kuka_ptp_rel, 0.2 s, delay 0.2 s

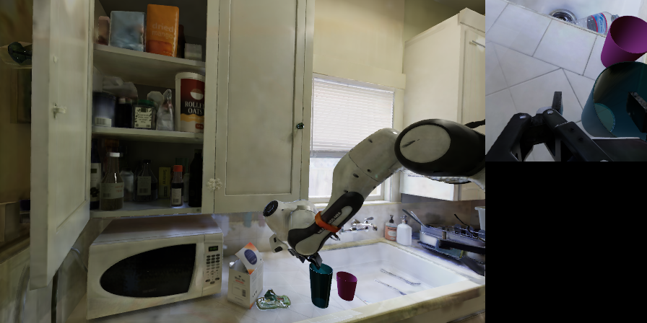R joints -25 22 22 -113 -61 118 -61, 591 -186 322, -1 -67 -74, -99 -7 8, 68. Camera 87 496 743, 84 -55 -1, -55 -84 3

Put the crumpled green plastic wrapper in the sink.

PTP_REL {A1 -0.27, A2 0.34, A3 0.91, A4 2.36, A5 8.95, A6 0.89, A7 2.60}
GRIP(82.1)
